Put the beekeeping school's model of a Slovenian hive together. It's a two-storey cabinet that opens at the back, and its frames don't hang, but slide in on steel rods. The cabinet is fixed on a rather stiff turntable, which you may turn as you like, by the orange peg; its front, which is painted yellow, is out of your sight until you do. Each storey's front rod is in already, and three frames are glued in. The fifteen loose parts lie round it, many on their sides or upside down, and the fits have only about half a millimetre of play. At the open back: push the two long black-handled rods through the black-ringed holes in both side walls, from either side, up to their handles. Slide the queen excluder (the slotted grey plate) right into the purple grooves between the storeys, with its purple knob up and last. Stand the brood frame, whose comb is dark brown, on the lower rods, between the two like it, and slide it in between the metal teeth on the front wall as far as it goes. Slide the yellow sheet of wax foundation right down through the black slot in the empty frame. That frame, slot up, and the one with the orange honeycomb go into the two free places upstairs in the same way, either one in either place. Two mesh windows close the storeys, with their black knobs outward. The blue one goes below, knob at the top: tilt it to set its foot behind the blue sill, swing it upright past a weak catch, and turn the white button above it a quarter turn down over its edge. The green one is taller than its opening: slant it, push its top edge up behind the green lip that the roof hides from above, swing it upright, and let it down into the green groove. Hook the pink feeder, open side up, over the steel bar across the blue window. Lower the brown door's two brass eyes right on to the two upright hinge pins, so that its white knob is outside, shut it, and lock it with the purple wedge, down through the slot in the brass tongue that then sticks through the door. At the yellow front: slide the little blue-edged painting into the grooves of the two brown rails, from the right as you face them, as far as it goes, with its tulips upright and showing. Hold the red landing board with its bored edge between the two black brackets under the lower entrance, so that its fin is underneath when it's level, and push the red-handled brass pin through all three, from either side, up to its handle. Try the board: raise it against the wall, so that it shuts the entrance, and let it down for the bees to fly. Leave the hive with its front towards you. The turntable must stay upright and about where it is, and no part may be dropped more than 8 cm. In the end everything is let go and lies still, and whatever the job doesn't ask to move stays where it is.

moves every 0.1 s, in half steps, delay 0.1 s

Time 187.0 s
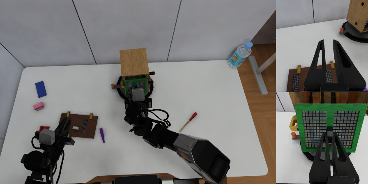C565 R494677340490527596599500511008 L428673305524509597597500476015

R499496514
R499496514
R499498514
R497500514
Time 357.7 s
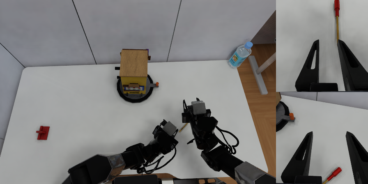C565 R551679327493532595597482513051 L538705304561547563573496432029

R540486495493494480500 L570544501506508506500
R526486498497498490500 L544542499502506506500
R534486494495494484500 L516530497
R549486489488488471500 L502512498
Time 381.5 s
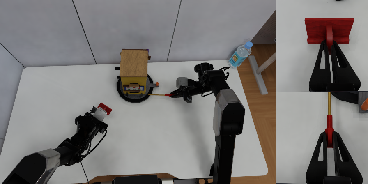C565 R535704343423564502504501600013 L456703323522551583586530458008

L554516505509494489493
L554524503507492490493
L561512514515482481493
L558512506511492487493
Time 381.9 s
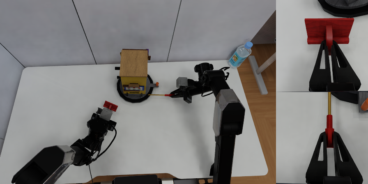C565 R535704343423564502504501600013 L466703326519538590593523471008

L558522508511492489493
L563514514517482481493
L556516508511492487493
L560526506509492489493
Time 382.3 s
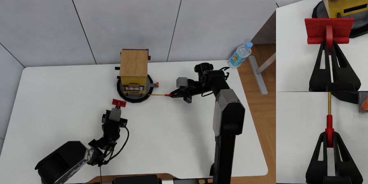C565 R535704343423564502504501600013 L477704328515528595597516480008

L557514514515484483493
L558512508513492487493
L548524507507494490493
L539516513509490489493
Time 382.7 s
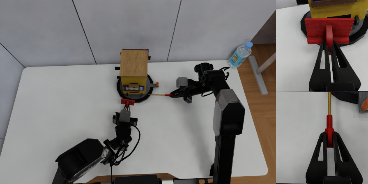C565 R535704343423564502504501600013 L485704331508518598599507491008

L537510514511492489493
L536514508507494492493
L522514503502496496493
L514512507
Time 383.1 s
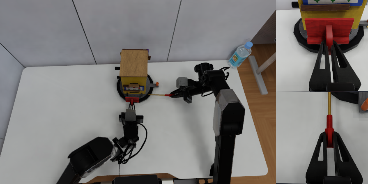C565 R535704343423564502504501600013 L490704333503512599600501496008

L507510512
L505508514
L501508516
L501508516500500500493
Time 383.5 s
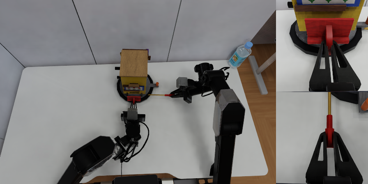C565 R535704343423564502504501600013 L491704335503512599600501497008

L501508514
L501508508
L502506504
L502506500
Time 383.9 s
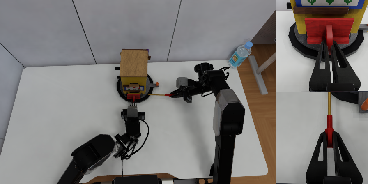C565 R535704343423564502504501600013 L491705337503511599600500497008

L502506500
L502506500
L502506500
L500504500
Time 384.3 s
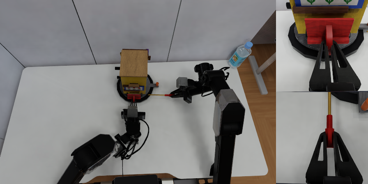C565 R535704343423564502504501600013 L491705337503512599600501497008

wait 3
L502502504
L501504508500498498493
L501502514
L499502516
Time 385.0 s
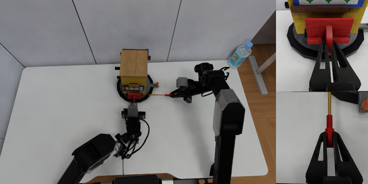C565 R535704343423564502504501600013 L491706339503512599600501497008

L499500510
L499500510
L501500512
L499500512
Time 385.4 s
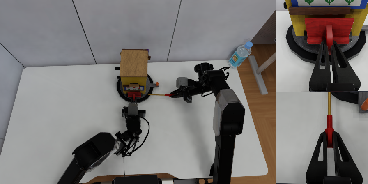C565 R535704343423564502504501600013 L491706341503512599600500497008

L500500506
hold
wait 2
R490504499
R484508497
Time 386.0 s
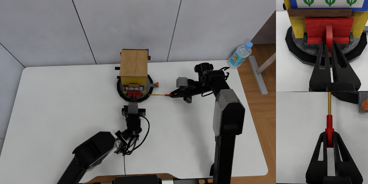C565 R535704344423564503504501600013 L491706342503512599600500497008

R482510495500498502490
R482510495
R484510499
R484510501
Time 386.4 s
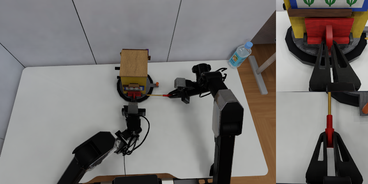C565 R533706344422563503504501600013 L491706342503511599600500497008

R484510501
R488510501
R492506499
R496504500
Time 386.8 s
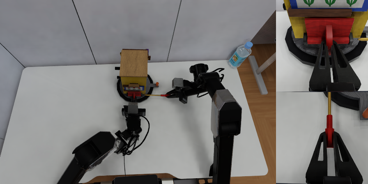C565 R531706344422563503504500600013 L491706342503511599600500497008

R496504498
R498504498
R498504500
R498504500
R498504498
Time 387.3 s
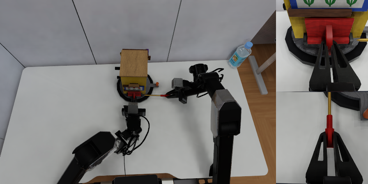C565 R530707344422563502504501600013 L491706342503511599600500497008

hold
hold
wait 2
R496498502502500502490
R492498501
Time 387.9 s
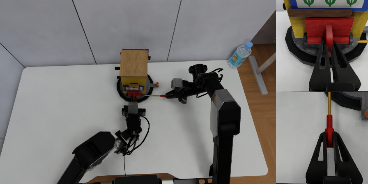C565 R530707344422563503504501600013 L491706342503511599600500497008

R488498499
R484498499
R486498499
R486498499
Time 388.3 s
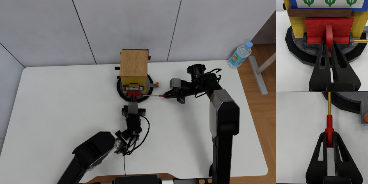C565 R528708344422562503504501600013 L491706342503511599600500497008

R480498499
R478496499
R500500500500500500490
R500500500
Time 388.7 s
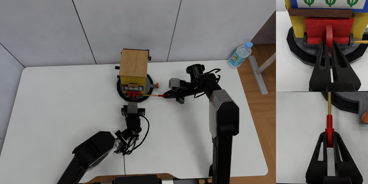C565 R528708344422563503505501600013 L491706342502511599600500498008

hold
hold
L498498498502506500493
L496498498502510500493
L496496498502508500493
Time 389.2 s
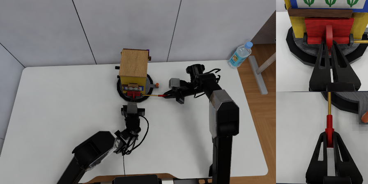C565 R528708344422563503505501600013 L491706342506511599600500494008

hold
hold
hold
hold
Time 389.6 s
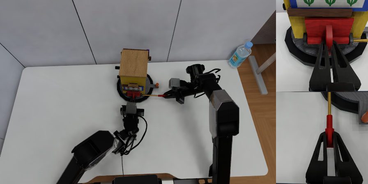C565 R528708344422563503505501600013 L491706342507511599600500493008

hold
hold
R502498496500502502490
R506496494
R507494490502504502490
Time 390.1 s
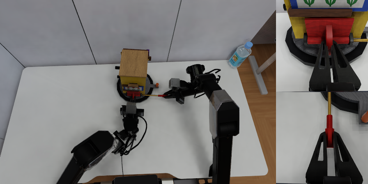C565 R528707344422562504506501600013 L490706342507511599600500493008

R509494491504504502490
R503496492
R496498496
R494500498
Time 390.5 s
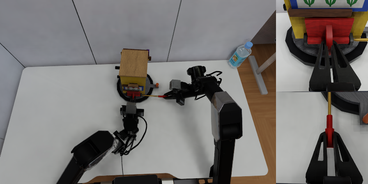C565 R527707343421562506507499600013 L490706342507511599600500493008

R492500497
R494500500
R494500502
R494500502
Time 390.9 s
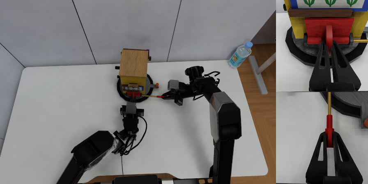C565 R525707342421562506507500600013 L490706342507511599600500493008

R494500502
hold
hold
hold
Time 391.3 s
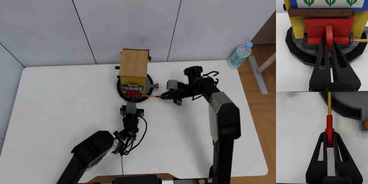C565 R525707343421562506507500600013 L490706342507511599600501493008

hold
R504500500
R506498498
R506498498
R506498500
R506498500
R506498500
R506500498
R504500498
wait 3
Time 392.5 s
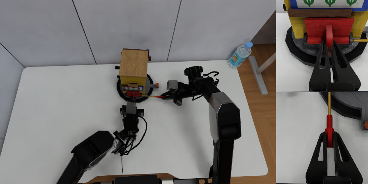C565 R525707342422562506507500600013 L490706342507511599600500493008

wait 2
R506500498
R512500499
R510500499
R504500500
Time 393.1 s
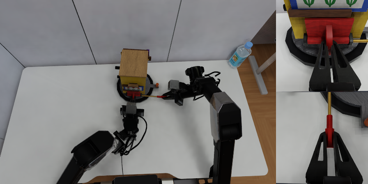C565 R527707342422562506507500600013 L491706342507510599600500493008

hold
hold
hold
hold
L500498500
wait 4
R502498502
R506496502
R508494503
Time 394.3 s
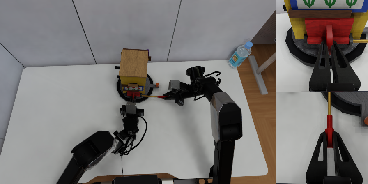C565 R527707342422562505507500600013 L490705342507510599600500493008

R510496503
R500498502
R492500499
R488500499
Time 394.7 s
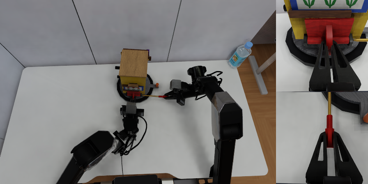C565 R528706343421562506508500600013 L490705342507510599600500493008

R488500499
R486502499
R482504499500498500490
R480504497
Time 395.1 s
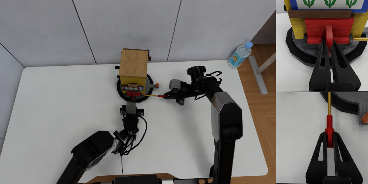C565 R527707343422562506509501600013 L490705342506510599600500494008

R500500500500500500490
R500500500
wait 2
L500504498500504502493
L498508498498508502493
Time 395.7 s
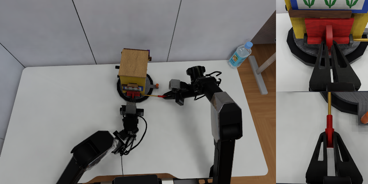C565 R527707343422562506509501600013 L490706342508510599600500492008

L498508498498506500493
L498504498
hold
hold
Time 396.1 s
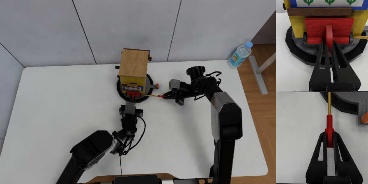C565 R527707343422562506509501600013 L490706342510511599600501490008

hold
R500502496
R502504494500502500490
R505504492
R505500490502504498490
R498500494
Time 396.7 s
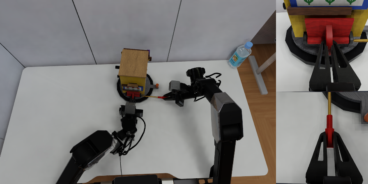C565 R527708342422562508510501599013 L490706342510511599600501490008

R492498495
R488498499
R488498501
R484496503
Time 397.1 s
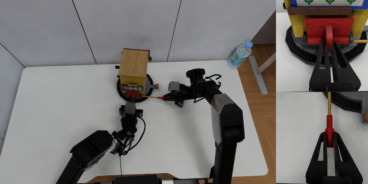C565 R527708341422562509512501599013 L490706342509511599600501490008

R482494503
R500500500500500500490
hold
hold
